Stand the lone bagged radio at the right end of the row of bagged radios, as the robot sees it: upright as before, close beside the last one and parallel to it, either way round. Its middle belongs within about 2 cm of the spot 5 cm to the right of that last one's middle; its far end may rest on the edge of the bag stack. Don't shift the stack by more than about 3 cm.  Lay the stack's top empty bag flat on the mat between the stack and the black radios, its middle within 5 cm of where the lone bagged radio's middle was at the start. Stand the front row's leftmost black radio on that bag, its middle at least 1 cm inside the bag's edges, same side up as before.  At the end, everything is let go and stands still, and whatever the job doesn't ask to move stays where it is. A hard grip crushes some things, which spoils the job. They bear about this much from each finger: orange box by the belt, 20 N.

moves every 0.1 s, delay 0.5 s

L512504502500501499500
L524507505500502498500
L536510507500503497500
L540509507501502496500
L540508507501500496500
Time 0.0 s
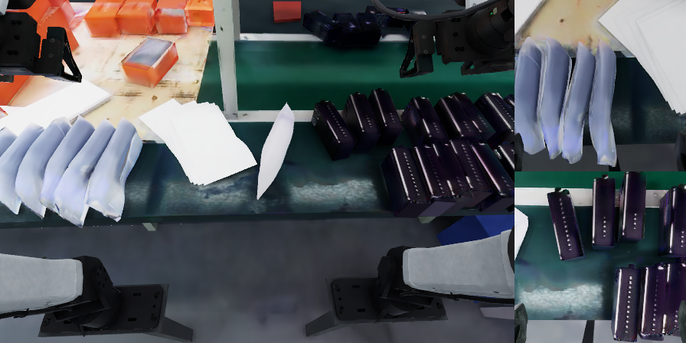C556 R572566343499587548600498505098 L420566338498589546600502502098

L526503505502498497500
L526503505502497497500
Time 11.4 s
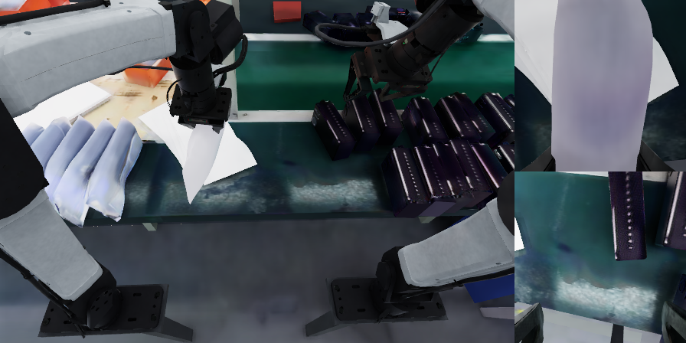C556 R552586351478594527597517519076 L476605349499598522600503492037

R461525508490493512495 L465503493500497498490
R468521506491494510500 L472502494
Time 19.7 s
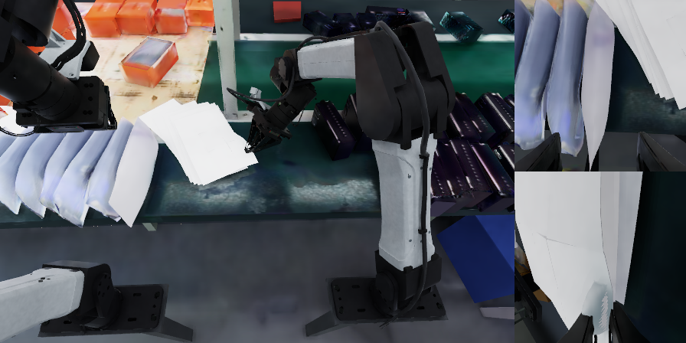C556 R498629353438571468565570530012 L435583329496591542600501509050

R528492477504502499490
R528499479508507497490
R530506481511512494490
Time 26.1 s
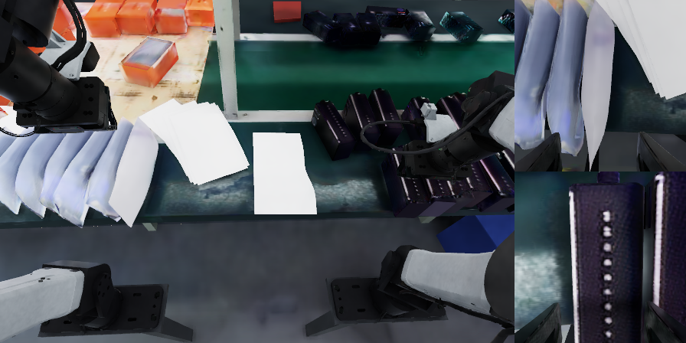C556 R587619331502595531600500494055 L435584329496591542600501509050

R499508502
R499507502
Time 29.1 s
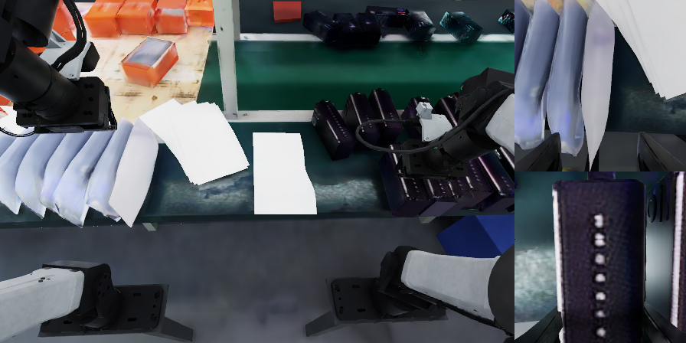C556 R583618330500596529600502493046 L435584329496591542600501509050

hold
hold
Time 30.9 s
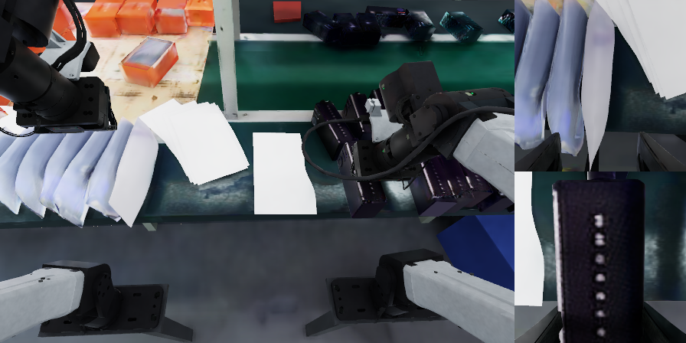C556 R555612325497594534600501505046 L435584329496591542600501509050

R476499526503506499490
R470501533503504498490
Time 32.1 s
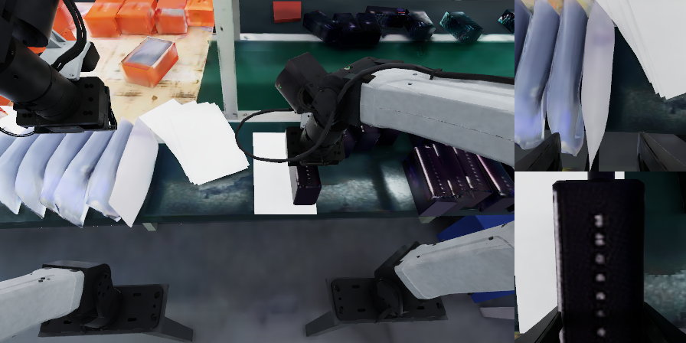C556 R527615336499595530600500502046 L435584329496591542600501509050

R498513509503501498490
R500513506502501498490
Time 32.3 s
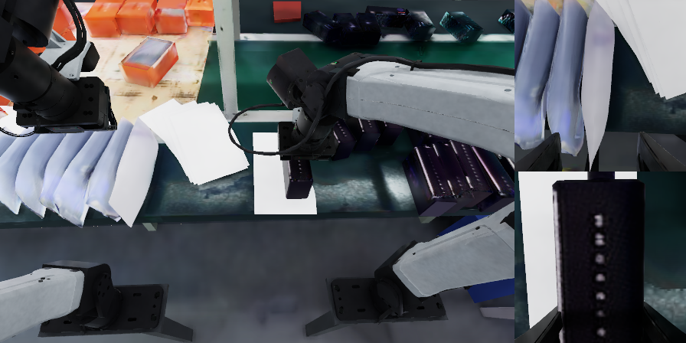C556 R524616340498595531600501502046 L435584329496591542600501509050

R504511503501501497525
R506511502500501496525
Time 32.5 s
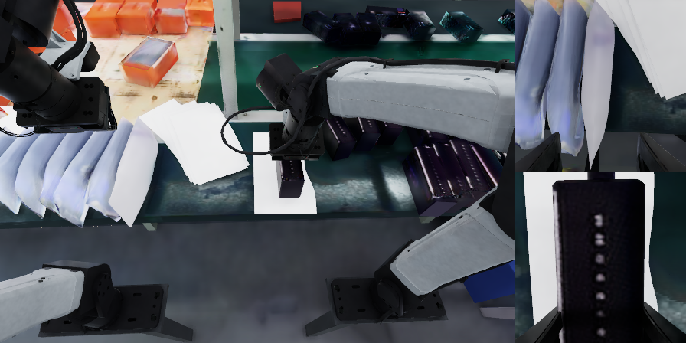C556 R521620342499595530600500503046 L435584329496591542600501509050

R506511501500501496523
R507512498499501496500
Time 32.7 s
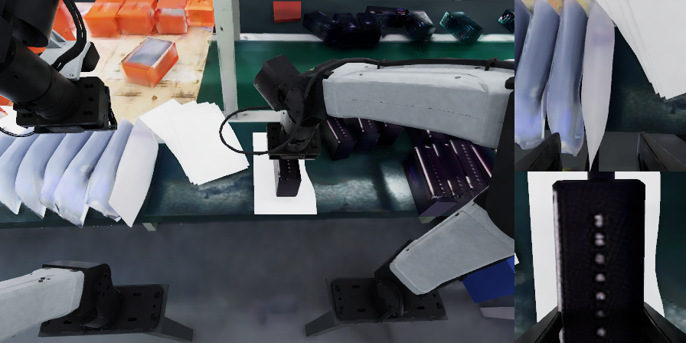C556 R519621343498595531600501503046 L435584329496591542600501509050

R507512497498501496500
R506511496497501496500
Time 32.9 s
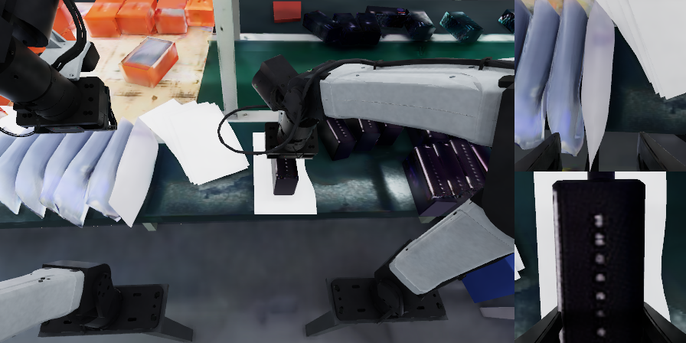C556 R518621344497595532600502503047 L435584329496591542600501509050

R504496495499500497500
R503481492501500499500
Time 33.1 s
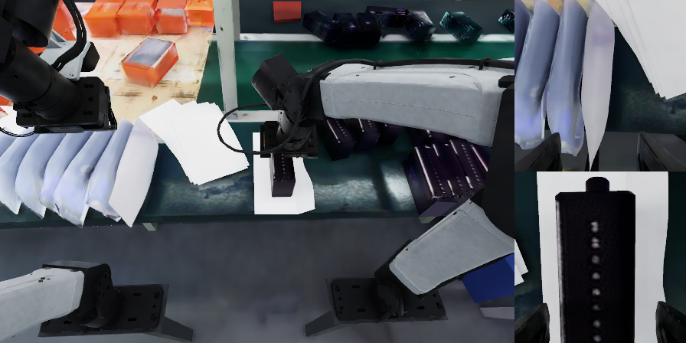C556 R518621345497594534600503503070 L435584329496591542600501509050

R505460488503500500500
R506440487506500501500
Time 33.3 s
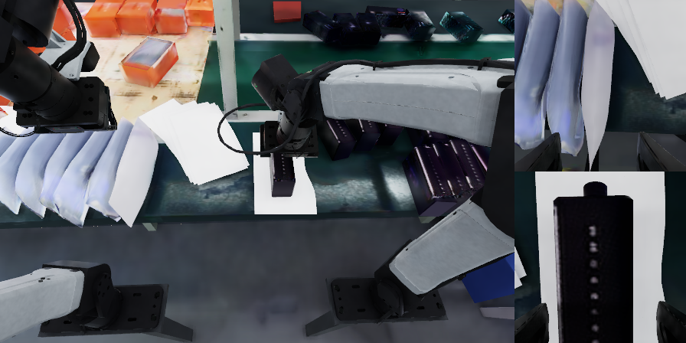C556 R518621345498594534600502502070 L435584329496591542600501509050

R511425488508500502500
R517424486508501501500
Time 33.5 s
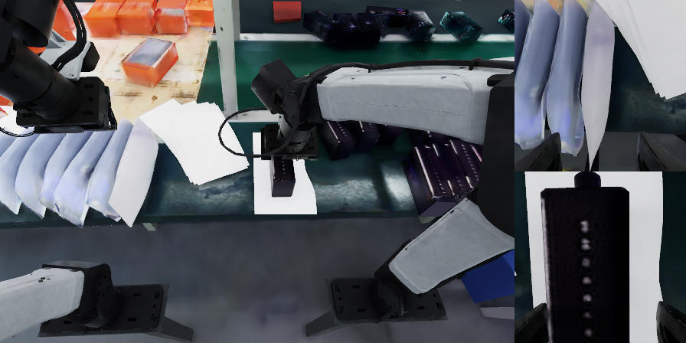C556 R519623345500594533600500502070 L435584329496591542600501509050

R523432484506501499500
R526438482504500498500
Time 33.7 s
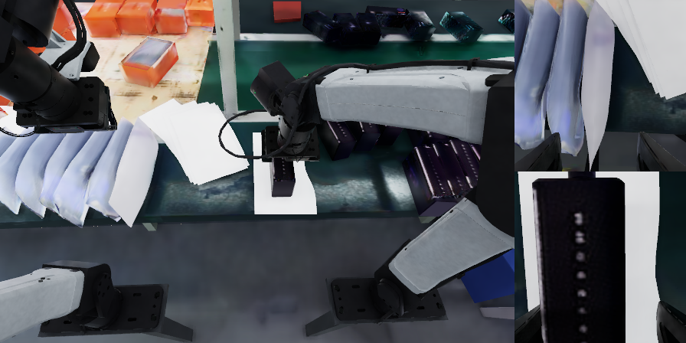C556 R520623344502595532600498502070 L435584329496591542600501509050

R520459485
R515476489
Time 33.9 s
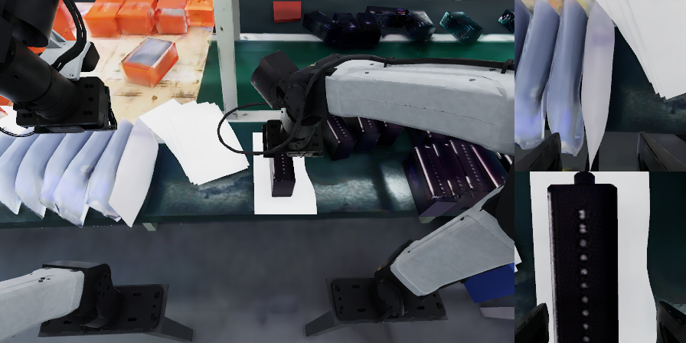C556 R520614343500593536600499502070 L435584329496591542600501509050

R510491491
R507494495
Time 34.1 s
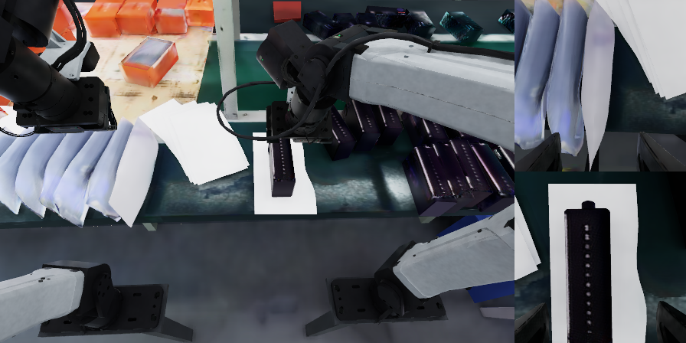C556 R521602342498591541600501502070 L435584329496591542600501509050

R505493497
R504492498
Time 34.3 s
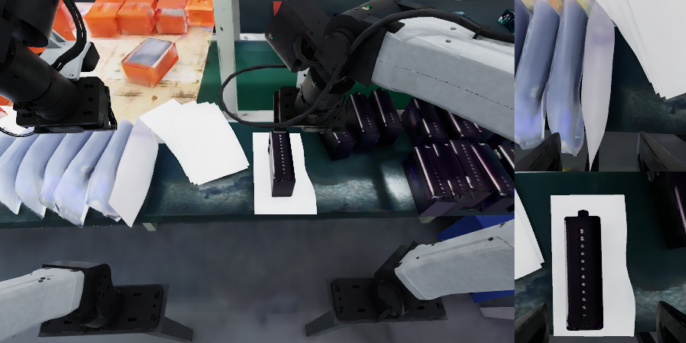C556 R524593340498590544600501501070 L435584329496591542600501509050

R503492499
R502492500
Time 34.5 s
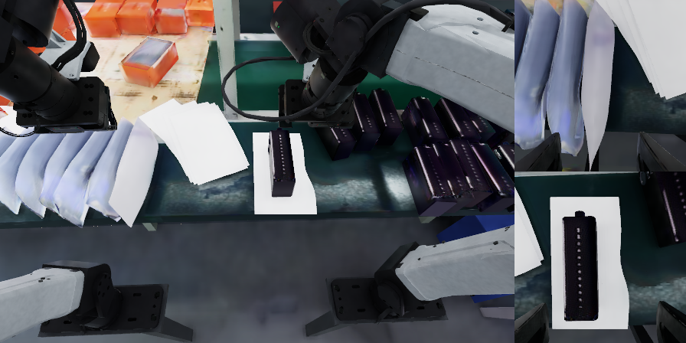C556 R525590339499590544600500502070 L435584329496591542600501509050

R501494500
R500497500
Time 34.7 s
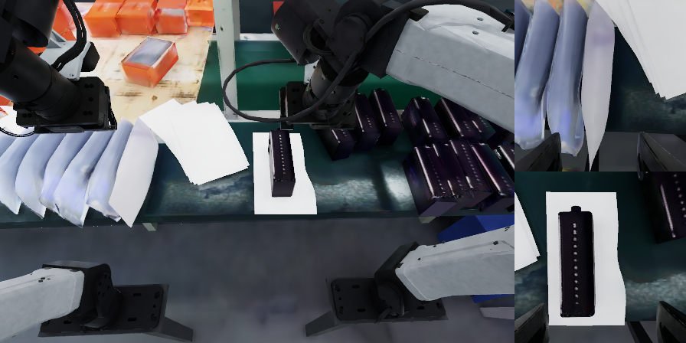C556 R526591338500590543600499502070 L435584329496591542600501509050

hold
hold
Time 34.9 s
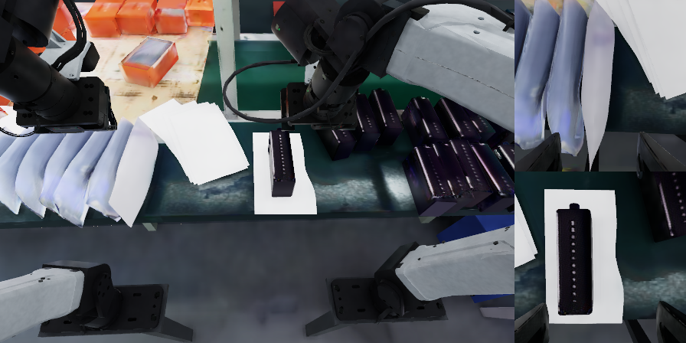C556 R526590338501591542600498502070 L435584329496591542600501509050

hold
hold
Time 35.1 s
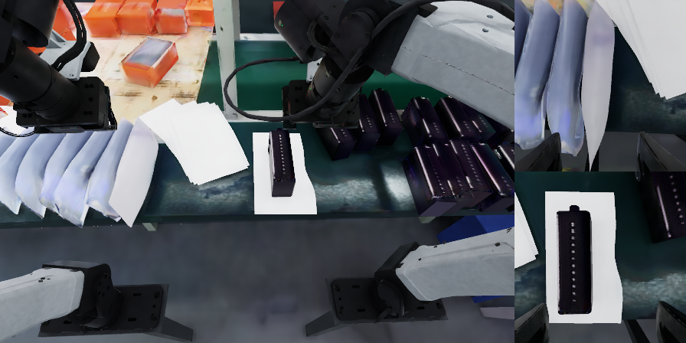C556 R527589338500590543600499503070 L435584329496591542600501509050

hold
hold
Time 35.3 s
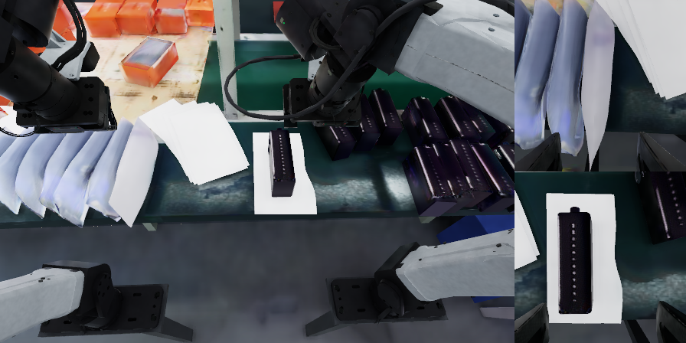C556 R527588338500590544600499503070 L435584329496591542600501509050

hold
hold
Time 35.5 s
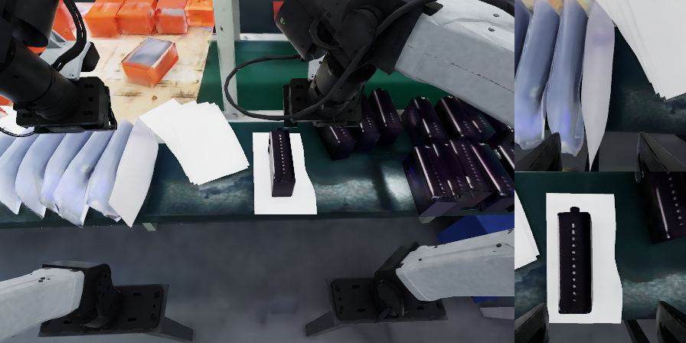C556 R527588338500590544600499503070 L435584329496591542600501509050

hold
hold
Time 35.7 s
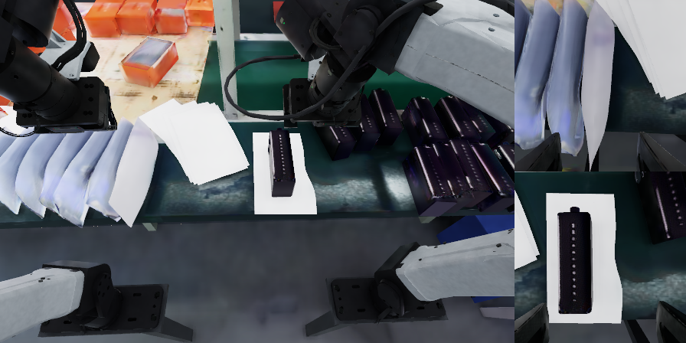C556 R527588338500590544600499503070 L435584329496591542600501509050

hold
hold
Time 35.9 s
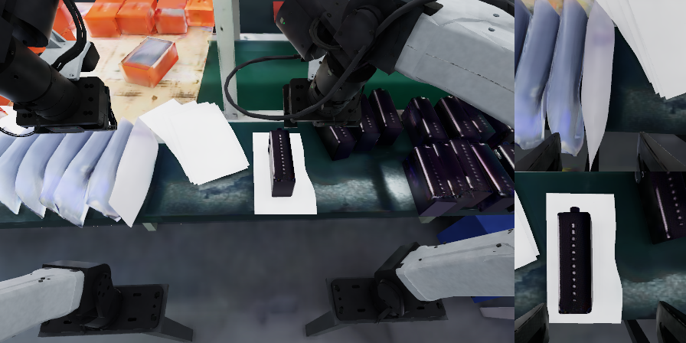C556 R527588338500590544600499503070 L435584329496591542600501509050

hold
hold
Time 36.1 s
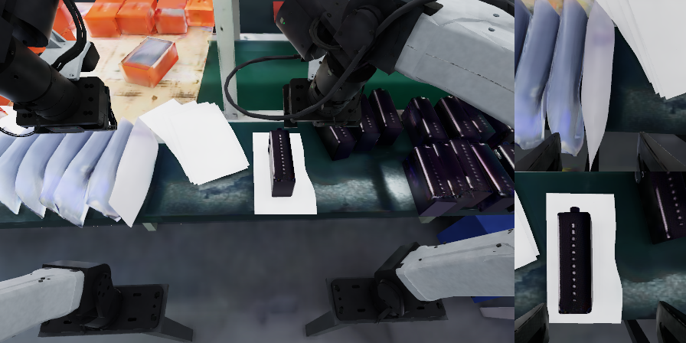C556 R527588338500590544600499503070 L435584329496591542600501509050

done
